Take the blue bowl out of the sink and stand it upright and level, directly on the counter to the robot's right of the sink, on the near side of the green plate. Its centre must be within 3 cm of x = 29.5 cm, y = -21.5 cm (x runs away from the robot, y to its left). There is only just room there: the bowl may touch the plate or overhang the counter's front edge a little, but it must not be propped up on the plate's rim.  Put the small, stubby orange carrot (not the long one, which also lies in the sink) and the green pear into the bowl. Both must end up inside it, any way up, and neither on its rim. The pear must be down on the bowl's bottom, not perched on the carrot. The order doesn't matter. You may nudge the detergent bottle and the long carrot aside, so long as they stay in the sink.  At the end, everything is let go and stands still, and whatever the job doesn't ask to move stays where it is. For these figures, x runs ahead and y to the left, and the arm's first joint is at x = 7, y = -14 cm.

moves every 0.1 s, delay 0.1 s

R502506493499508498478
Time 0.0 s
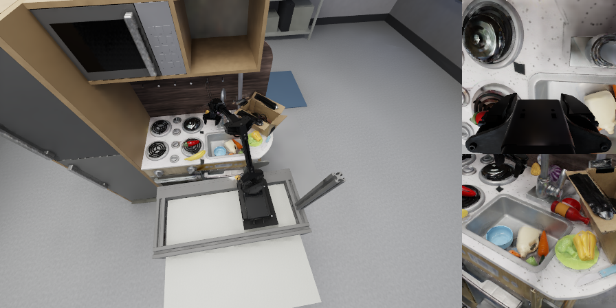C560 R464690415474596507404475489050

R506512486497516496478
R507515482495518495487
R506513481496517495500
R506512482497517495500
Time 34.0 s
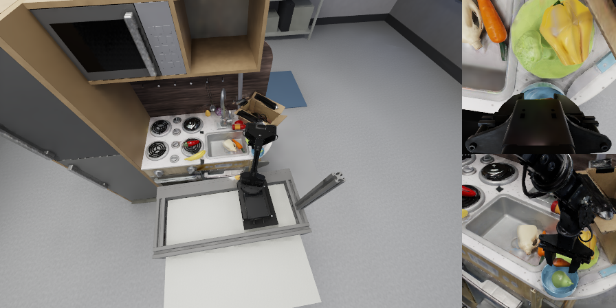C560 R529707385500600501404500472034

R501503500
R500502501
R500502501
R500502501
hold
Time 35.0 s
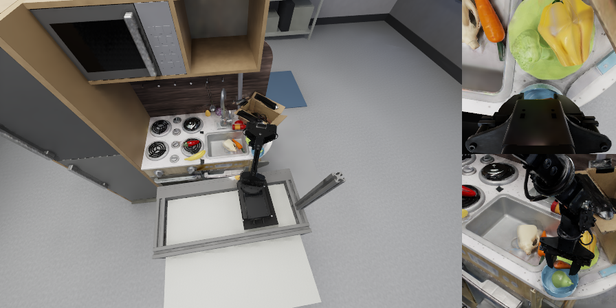C560 R529708385500600501404500471034

R499500500501500501508
hold
hold
hold
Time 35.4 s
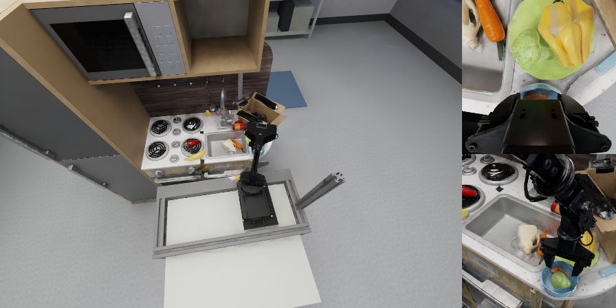C560 R530708385500600502405501470042

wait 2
R497485501
R495469502
R484470505
R474476511
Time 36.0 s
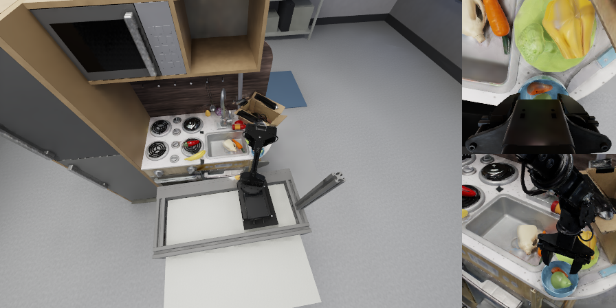C560 R529703384499600500404499471042

R464489510
R460496510
R462499509499497499500
R462500509499497499500
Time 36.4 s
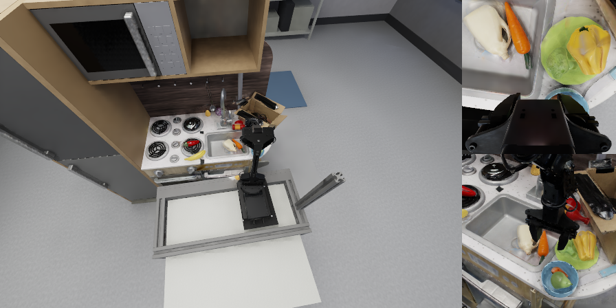C560 R517698388499600502404500473042

R460502509
R459503508
R459503507499497500500
R459503508
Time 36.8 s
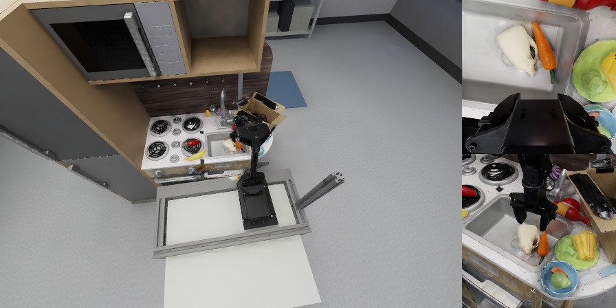C560 R502698392499600503404499473042

R459503508
R459503507
R459503506
R463504506
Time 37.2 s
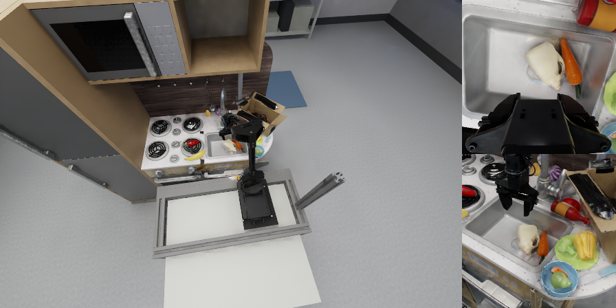C560 R488699396498600503404499473042

R474503503
R479502502
R481501503
R481501503
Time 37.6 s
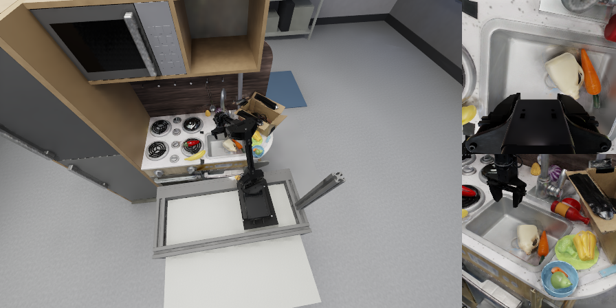C560 R478700398497600502404498472042

R484502501
R487502500
R490501501
R491501500
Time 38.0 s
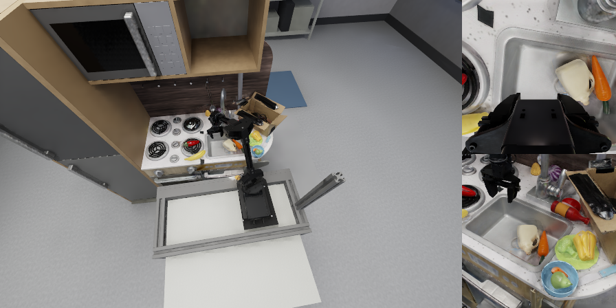C560 R472700399497600502404498472042

R491501501
R491501500
R491501500
R494500500
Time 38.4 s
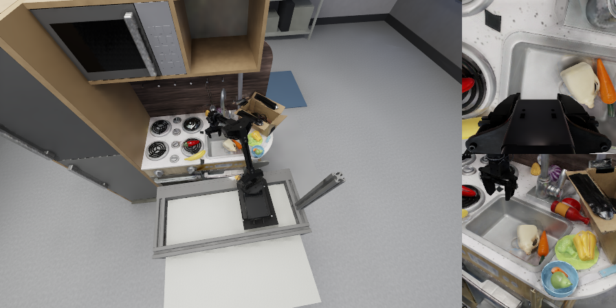C560 R469700400497600502404498472042

R497501499
R498500499
hold
hold
hold
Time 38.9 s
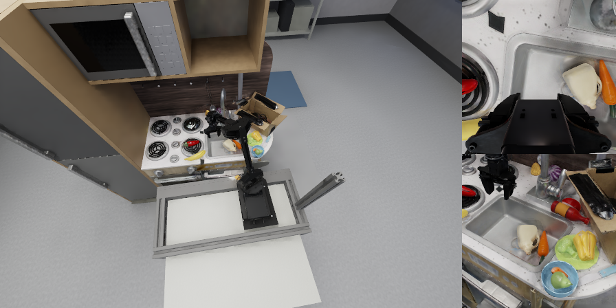C560 R468701400497600502404498471042

hold
hold
hold
hold
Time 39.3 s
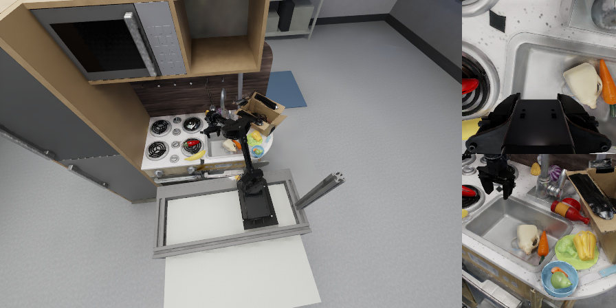C560 R468701400498600501404498471042

hold
hold
hold
hold
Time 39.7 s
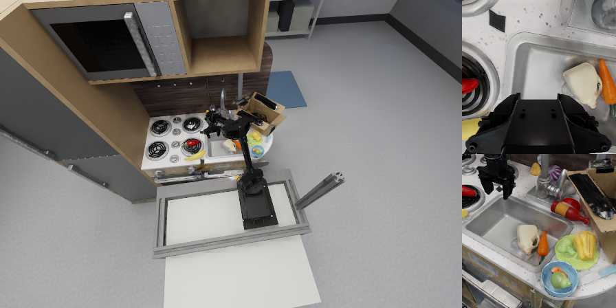C560 R468701400498600501404499471042

hold
hold
hold
hold
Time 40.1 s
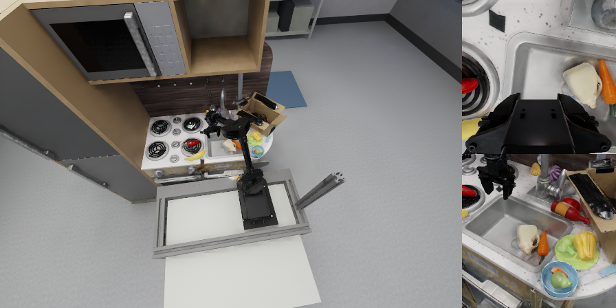C560 R468701400498600501404499471042

hold
hold
hold
hold
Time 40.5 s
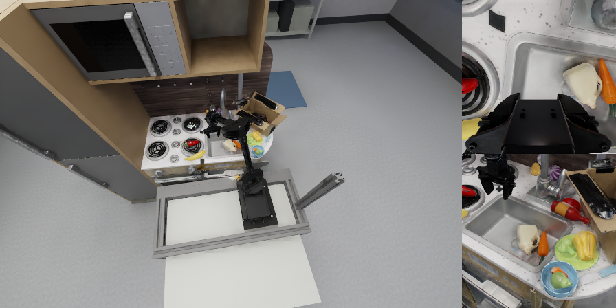C560 R468701400498600501404499471042

done
